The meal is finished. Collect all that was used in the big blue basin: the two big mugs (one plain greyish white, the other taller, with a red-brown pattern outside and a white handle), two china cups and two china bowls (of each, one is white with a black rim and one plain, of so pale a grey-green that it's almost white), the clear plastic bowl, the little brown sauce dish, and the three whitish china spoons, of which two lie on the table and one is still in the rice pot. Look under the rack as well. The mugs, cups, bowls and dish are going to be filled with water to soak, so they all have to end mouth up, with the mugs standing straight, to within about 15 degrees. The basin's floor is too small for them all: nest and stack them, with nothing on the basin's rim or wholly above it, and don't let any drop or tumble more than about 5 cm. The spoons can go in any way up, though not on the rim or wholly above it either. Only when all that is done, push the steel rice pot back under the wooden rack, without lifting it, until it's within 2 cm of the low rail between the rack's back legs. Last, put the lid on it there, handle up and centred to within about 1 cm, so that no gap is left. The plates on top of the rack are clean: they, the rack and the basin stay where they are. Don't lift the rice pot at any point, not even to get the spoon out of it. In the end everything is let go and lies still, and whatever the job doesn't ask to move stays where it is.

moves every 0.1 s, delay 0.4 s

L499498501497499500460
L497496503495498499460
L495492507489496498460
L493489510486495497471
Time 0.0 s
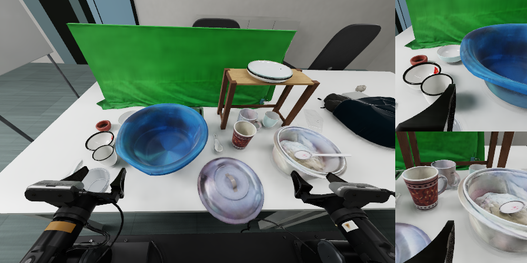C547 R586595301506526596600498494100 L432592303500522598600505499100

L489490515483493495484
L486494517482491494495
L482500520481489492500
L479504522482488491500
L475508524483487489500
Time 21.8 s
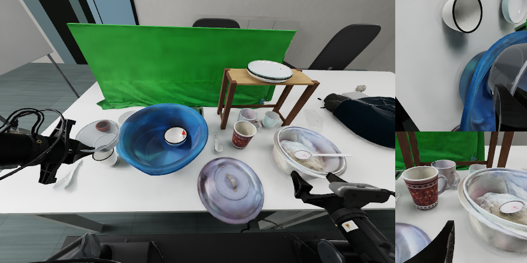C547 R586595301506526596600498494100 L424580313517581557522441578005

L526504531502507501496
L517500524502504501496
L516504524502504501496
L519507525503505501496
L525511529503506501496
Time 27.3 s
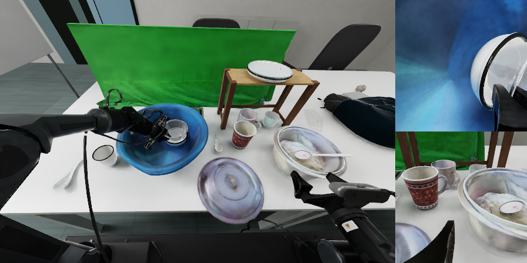C547 R586595301506526596600498494100 L468613353538582542550443565011

L497493494
L493485489
L482469488500502503540
L473456491501505506540
L461448498502508511540
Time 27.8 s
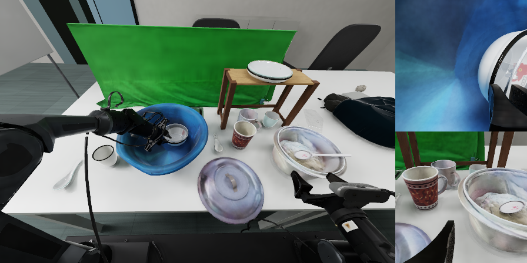C547 R586595301506526596600498494100 L468616351538583540551445566015

L454444506504511514540
L449446511504513517536
L446448513505514519520
L449461514505514517505
L453474514504513515500
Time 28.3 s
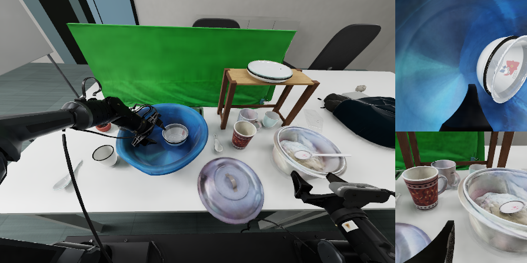C547 R586595301506526596600498494100 L457602349534586537559449563076

L456485514503512514500
L470491510502508510500
L470497511502508509500
L467501514503508508500
L461504518504510509500
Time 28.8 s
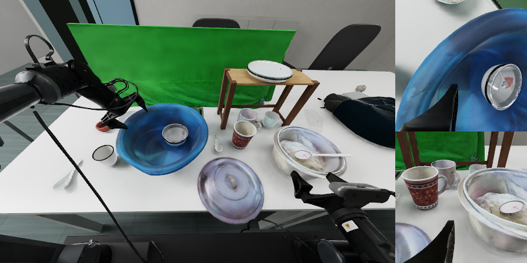C547 R586595301506526596600498494100 L438588355524589538577459549095

L470502514503508507500
L472503515504508507500
L470505517505508506500
L465508520505510507500
L472504517505507506500
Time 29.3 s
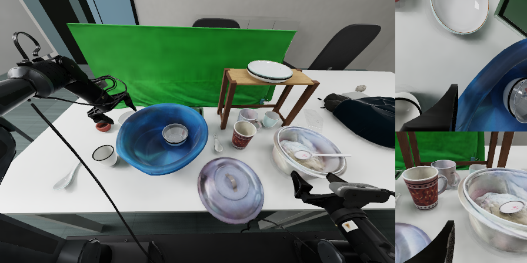C547 R586595301506526596600498494100 L423589360518591538586467538095

L473505518506507506500
L471508519506508507500
L466512523507509508500
L474508518505507507500
L474508518506507507500
